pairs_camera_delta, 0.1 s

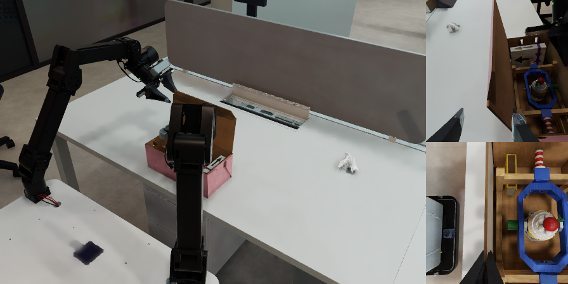R -105 61 1203, -47 45 76, 60 -47 65, 3. L -138 -154 1313, 76 63 -16, -61 59 -53, 44. Camera 833, 0 -82 -57

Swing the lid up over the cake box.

R: position x=+0 y=+8 z=-1 rotation rx=-1.5 ry=-0.4 rz=-0.3 grip=-3 | L: position x=-13 y=+6 z=+17 rotation rx=+1.6 ry=-3.7 rz=+2.8 grip=+1
